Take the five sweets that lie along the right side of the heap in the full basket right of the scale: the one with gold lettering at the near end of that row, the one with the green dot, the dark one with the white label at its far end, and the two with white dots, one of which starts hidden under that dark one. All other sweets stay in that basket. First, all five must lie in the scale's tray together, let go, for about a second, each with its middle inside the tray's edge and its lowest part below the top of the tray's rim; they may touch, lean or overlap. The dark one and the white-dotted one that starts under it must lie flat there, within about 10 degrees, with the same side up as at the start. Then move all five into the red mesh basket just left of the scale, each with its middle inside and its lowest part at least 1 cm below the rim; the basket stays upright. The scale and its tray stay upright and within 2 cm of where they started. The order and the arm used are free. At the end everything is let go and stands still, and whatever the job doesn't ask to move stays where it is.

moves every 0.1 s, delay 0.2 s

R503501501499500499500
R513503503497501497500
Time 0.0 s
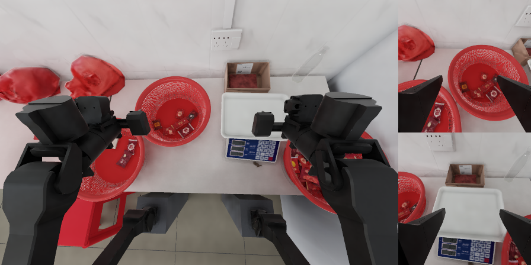C573 R559597295501567574600500499086 L444591296500564577600499501086

R527505506493502494500
R540507508490503491500
R552510507487503489500
R563513503483503488500
R572517497480502489500
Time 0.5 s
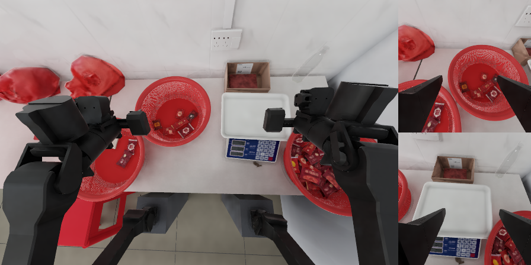C573 R574600298511576564599489496086 L444591296500564577600499501086

R579520490479502492500
R582523482478501495500
R582524473478500497500
R578526464478499500500
R572527456480498504500
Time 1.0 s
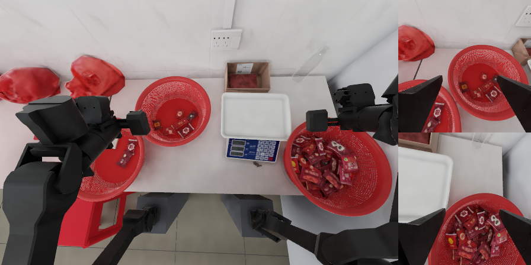C573 R613611291522592532597477501086 L444591296500564577600499501086

R565527452482498506500
R555525451485498507500
R544523454489498508500
R533519459492498507500
R523514469494498506500
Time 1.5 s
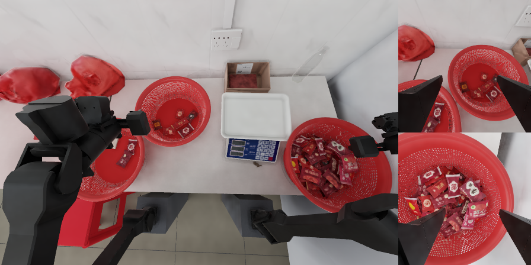C573 R644624268510599505599489509086 L444591296500564577600499501086

R513508482497499503500
R505503494
hold
hold
hold
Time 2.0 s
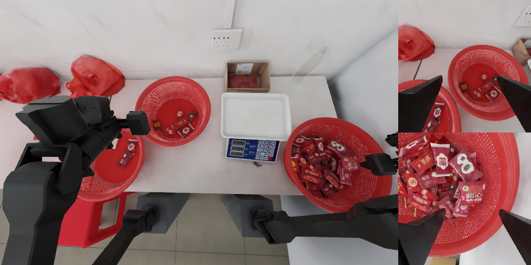C573 R650628259504600501599495511086 L444591296500564577600499501086

hold
R501505500
R501510501501500501500
R501514501
R501514502
R502513502501500501500
R502513501
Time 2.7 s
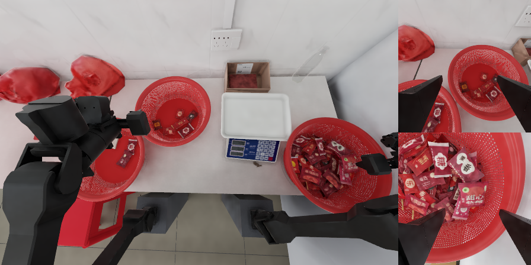C573 R651633260504600501599496511086 L444591296500564577600499501086

R501513501502500501496
R502514501
R502513502502500501500
R501513502
R501514501
